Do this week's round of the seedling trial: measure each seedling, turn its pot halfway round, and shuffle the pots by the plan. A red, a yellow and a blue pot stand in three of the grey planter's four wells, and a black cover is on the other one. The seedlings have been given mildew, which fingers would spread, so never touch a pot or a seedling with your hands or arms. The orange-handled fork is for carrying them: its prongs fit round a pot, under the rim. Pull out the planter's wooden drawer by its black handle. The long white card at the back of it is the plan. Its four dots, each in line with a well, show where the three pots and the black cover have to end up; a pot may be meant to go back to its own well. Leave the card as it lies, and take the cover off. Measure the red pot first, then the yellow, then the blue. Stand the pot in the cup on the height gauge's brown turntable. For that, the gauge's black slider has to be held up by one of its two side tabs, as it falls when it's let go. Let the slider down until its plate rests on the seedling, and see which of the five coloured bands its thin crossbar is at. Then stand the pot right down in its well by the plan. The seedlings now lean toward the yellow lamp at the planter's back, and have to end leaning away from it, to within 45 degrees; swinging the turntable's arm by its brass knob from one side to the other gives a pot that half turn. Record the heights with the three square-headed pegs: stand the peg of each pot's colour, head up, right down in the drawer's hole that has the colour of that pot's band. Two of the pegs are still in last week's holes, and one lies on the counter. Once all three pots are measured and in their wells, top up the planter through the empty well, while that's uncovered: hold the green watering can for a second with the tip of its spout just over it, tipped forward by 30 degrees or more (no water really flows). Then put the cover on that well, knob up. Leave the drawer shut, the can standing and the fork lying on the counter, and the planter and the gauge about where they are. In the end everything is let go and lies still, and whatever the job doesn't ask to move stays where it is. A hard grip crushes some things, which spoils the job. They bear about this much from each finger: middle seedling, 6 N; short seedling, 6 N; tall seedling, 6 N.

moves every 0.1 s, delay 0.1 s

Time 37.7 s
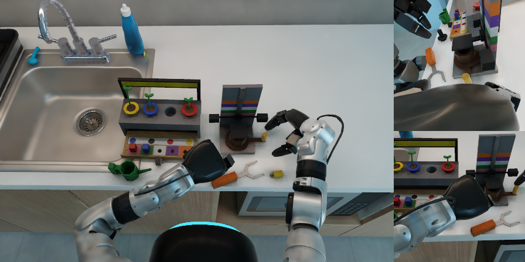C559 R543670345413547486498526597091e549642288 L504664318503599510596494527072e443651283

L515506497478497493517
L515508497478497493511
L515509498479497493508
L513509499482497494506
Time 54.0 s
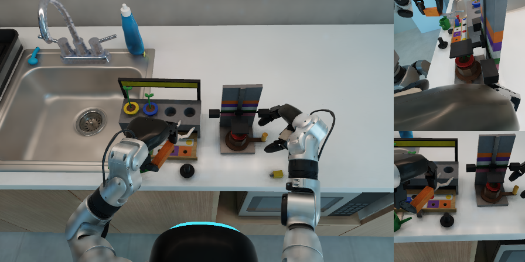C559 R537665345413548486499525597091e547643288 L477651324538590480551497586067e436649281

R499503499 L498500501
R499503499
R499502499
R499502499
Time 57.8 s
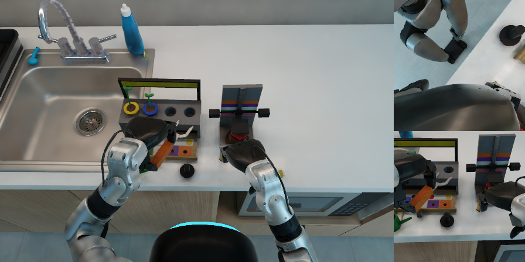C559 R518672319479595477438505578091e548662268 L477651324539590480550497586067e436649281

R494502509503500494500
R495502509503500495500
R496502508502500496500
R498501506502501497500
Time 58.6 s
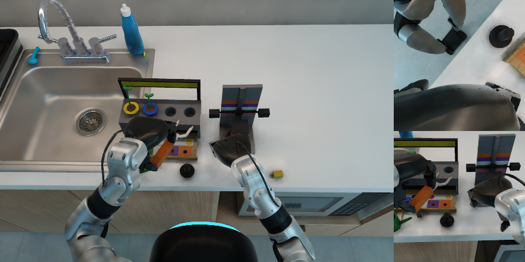C559 R514672324488598482435506576091e546660272 L477651324539590480550497586067e436649281

R501500504
R502500502
R502500502
R502500502
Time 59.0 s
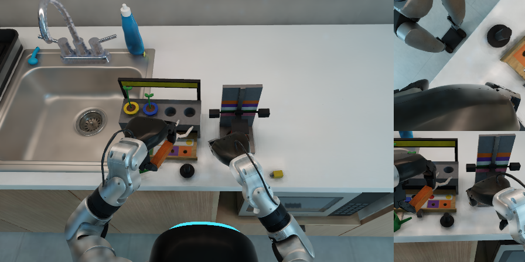C559 R513673324488598483435506576091e546660273 L477651324539590480550497586067e436649281

R502500502
R502500502
R502500502
R501499501
hold
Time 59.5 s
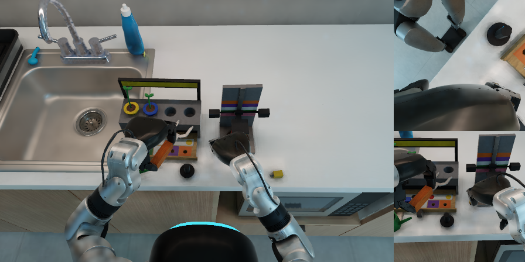C559 R514673325489598483436506576091e546660272 L477651324539590480550497586067e436649281

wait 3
R500493491500501500500
R501487481
R513486479497506506500
R524489481493511511500
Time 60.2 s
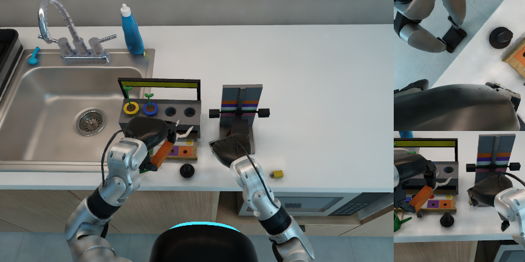C559 R515669320488598483437506578091e547660271 L477651324539590480550497586067e436649281

R532493486490514515500
R532496489490514516500
R533498492490514515500
R532499493490514515500
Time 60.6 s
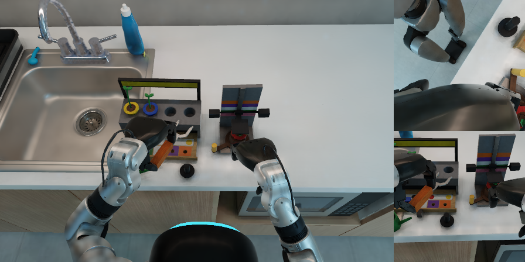C559 R526667317469592477451505587091e551661267 L477651324539590480550497586067e436649281

R530498497491513515500
R528499501490514516500
R524499507490514516500
R522499511490514516500
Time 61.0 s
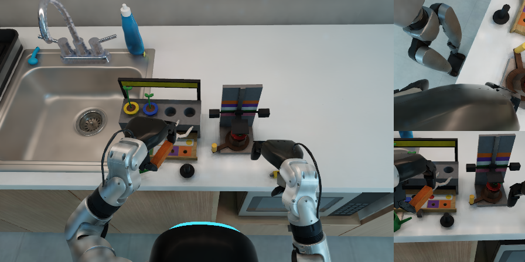C559 R536666317450583475465507593091e554659266 L477651324539590480550497586067e436649281

R517499518490514516500
R515500522490514516500
R511501528489514516500
R508501531489514516500
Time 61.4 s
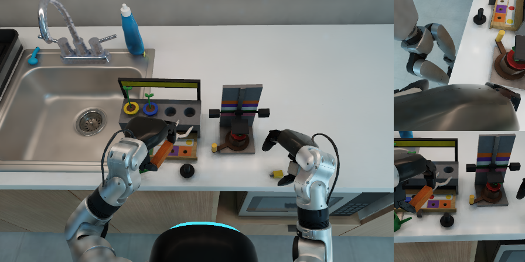C559 R541664325433570477478511597091e554656272 L477651324539590480550497586067e436649281

R506502534489514516500
R506503535489515515500
R503504536489514515500
R500504536489514515500
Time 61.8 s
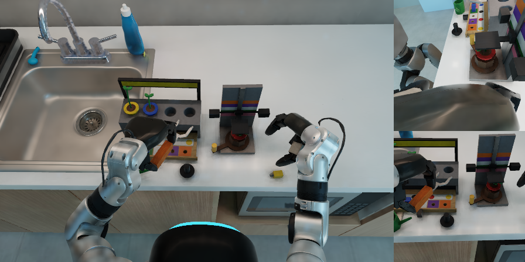C559 R542663339419556483492519598091e551649282 L477651324539590480550497586067e436649281

R490509522491509510500
R481514509494505505500
R485503501 L512503496500502500490
R495488501 L524506492500503500490
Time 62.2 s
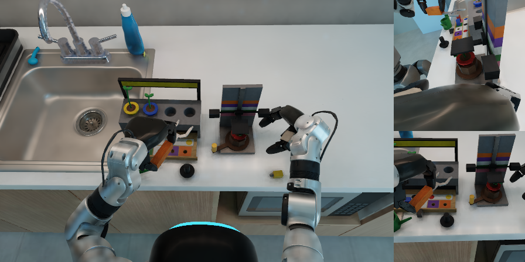C559 R537666345412545486498526597091e547643288 L477651324539590480550497587067e438649282

R502478500 L534510488501505501490
R502473500 L537512487501505501490
R501474500 L534512488501505501490
R501473500 L533513491500503501490
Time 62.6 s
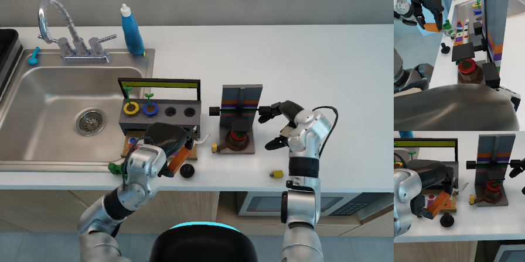C559 R537658344412546486498526597091e547641289 L490655320538590478556497583067e444651284

R501474500 L529514494
R501475500 L526515497500501501490
R501479500 L520513498
R501487500 L513508499
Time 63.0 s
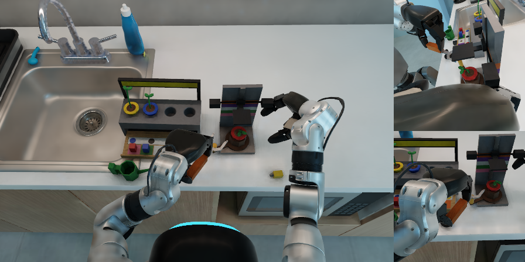C559 R537649345412546486498526597091e548637291 L500659318537590477557497582067e451654285

R501488500 L511506499
R500488500 L510506499
R500487500 L511506499
R500489500 L509506500
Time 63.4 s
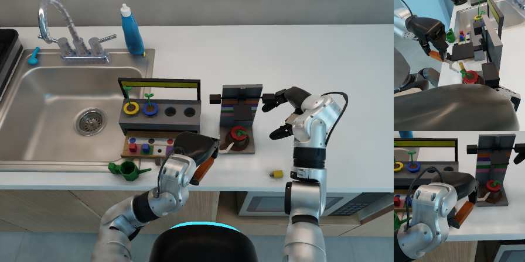C559 R537646345412546486498526597091e548635291 L502661318537590477557497582067e453654285

R501489500 L508505500
R501490500 L508505499
R501490500 L509505499
R500491500 L508504499
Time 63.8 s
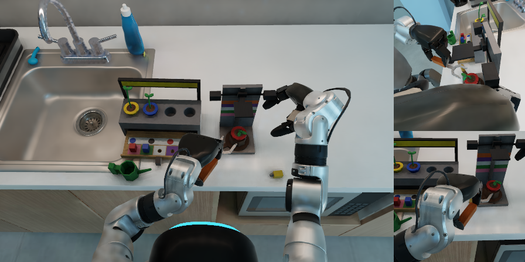C559 R537643345412546486498526597091e548633292 L505662318537590478557497582067e455655285

R501494500 L505503499
R501497500 L503501499
R501498500 L502500499
R501498500 L502500499
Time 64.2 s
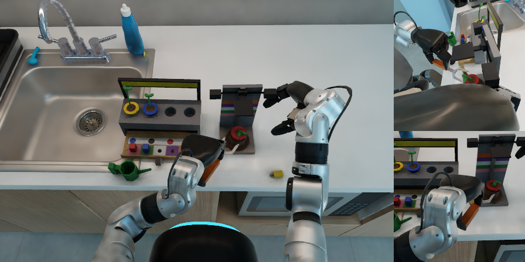C559 R537642345412546486498526597091e548632292 L505663318536590478557497582067e456655285

R501498500 L502500499
L502500499
hold
hold
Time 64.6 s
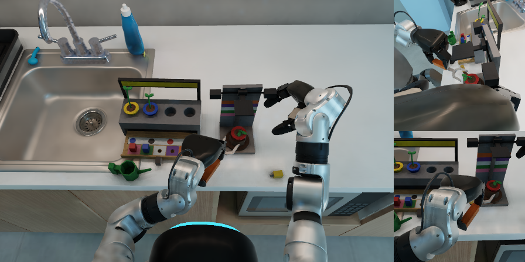C559 R537642345413547486499526597091e548632292 L506663318536590478557497582067e456655285

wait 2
L502500503
L504501506
L506502508
L507502508
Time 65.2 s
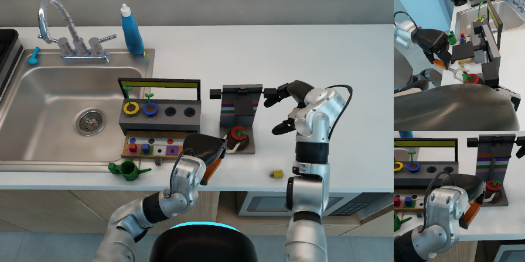C559 R537642345413547486499526597091e548632292 L507663320537591479556496582067e457655286

L507502509
L507503510
L507502510
L508501511
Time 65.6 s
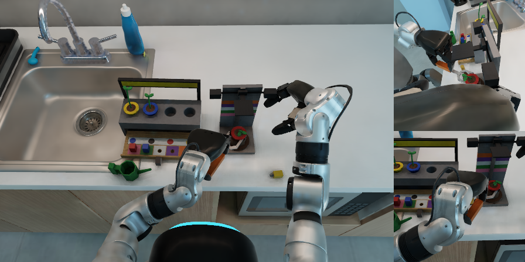C559 R537642345413547486499526597091e548632292 L510664324537591479556496582067e461654287

L509500512
L510500513
L506501509
L502501504
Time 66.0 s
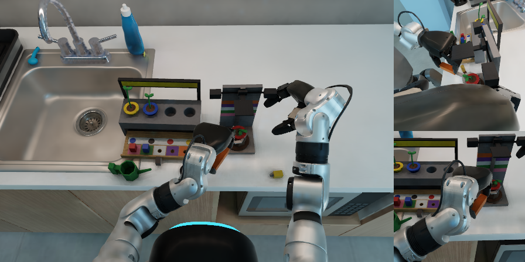C559 R537642345413547486499526597091e548632292 L512664327537591479556496582067e463652288

L500491500
L499480500
L499473500
L499472500
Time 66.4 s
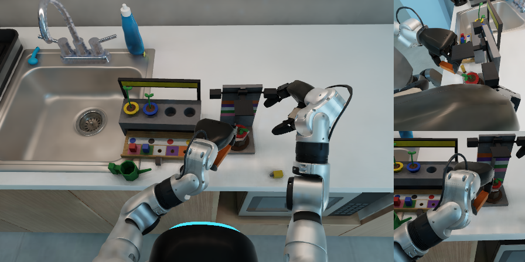C559 R537642345413547486499526597091e548632292 L513659327536591478558497582067e463650290

L492471491500498499490
L484469483500497500490
L473472485501494499490
L468476491500493499490
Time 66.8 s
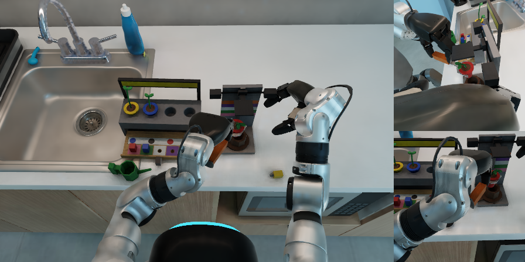C559 R537642345413547486499526597091e548632292 L508649324536591479555497584067e460645293

L470483496500493499490
L469486502500493499490
L466489506500493499490e471489498
L467492507499494499490e471489497
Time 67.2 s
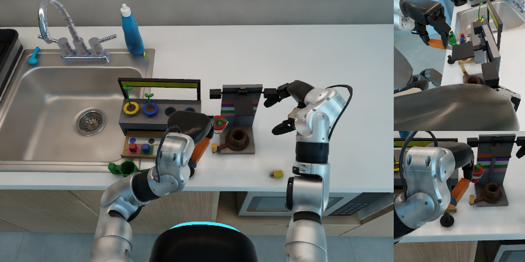C559 R537642345413547486499526597091e548632292 L495644325537592485546496589067e452642293

L468496508498494498490
L468495511499494498490
L468496512499493499490
L471500515499494499490
